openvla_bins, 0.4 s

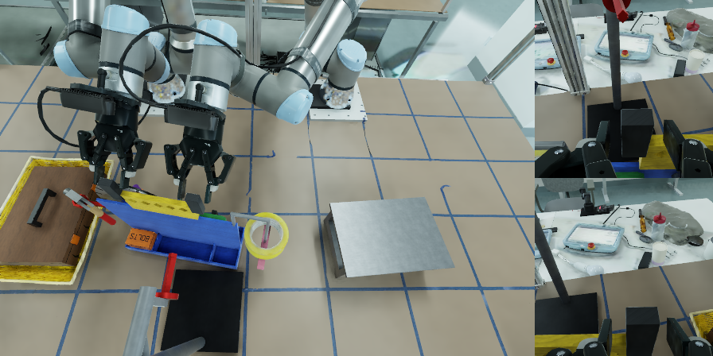R -315 8 506, -17 98 11, -98 -17 4, 51. L -145 36 500, -17 98 10, -98 -17 3, 49. Camera 813, 5 -48 -87

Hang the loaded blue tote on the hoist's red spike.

127 132 128 128 128 128 147 128 131 128 128 128 128 147
